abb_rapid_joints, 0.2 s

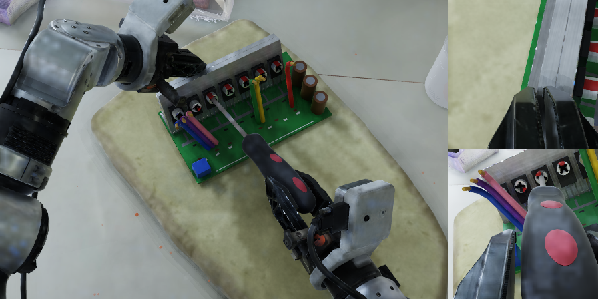R joints -34 -80 72 -44 77 -30 -25, 282 -85 144, 85 49 -19, 39 -83 -39, 26. L joints -81 24 -30 50 -31 56 -41, 437 18 117, 40 -62 -68, -71 -68 20, 0. Camera 79 -29 682, 40 2 -92, 4 -100 0
T_ROB_R: MoveAbsJ [-34.1,-79.9,72.1,-43.9,77.5,-29.6,-24.7], vmax, fine, tool0;
T_ROB_R: g_MoveTo 26.3;
T_ROB_L: MoveAbsJ [-81.4,23.9,-30.3,49.6,-31.5,55.8,-41.4], vmax, fine, tool0;
T_ROB_L: g_MoveTo 0.0;

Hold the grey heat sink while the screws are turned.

T_ROB_R: MoveAbsJ [-37.4,-82.7,72.9,-40.8,60.7,-20.7,-26.0], vmax, fine, tool0;
T_ROB_R: g_MoveTo 15.5;
T_ROB_L: MoveAbsJ [-79.2,22.9,-31.2,49.4,-32.0,58.7,-41.3], vmax, fine, tool0;
